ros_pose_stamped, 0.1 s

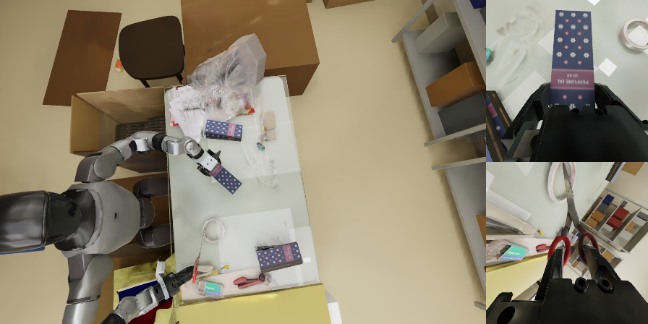R 220 -228 142, 83 30 -48, 24 59 77, 31. L 321 139 74, 40 -47 -79, -74 -67 3, 61. Camera 428 -10 933, 2 19 -98, 99 -12 0
right_pose: {position: {x: 0.2203, y: -0.2282, z: 0.1416}, orientation: {x: 0.308, y: 0.804, z: 0.332, w: 0.386}}
right_gripper: {position: 0.0309}
left_pose: {position: {x: 0.3213, y: 0.1394, z: 0.0744}, orientation: {x: 0.868, y: -0.378, z: 0.290, w: 0.142}}
left_gripper: {position: 0.0611}

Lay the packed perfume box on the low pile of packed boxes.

right_pose: {position: {x: 0.2007, y: -0.2162, z: 0.1404}, orientation: {x: 0.288, y: 0.808, z: 0.351, w: 0.375}}
right_gripper: {position: 0.0000}
left_pose: {position: {x: 0.3335, y: 0.2147, z: 0.0964}, orientation: {x: 0.906, y: -0.258, z: 0.320, w: 0.101}}
left_gripper: {position: 0.0477}
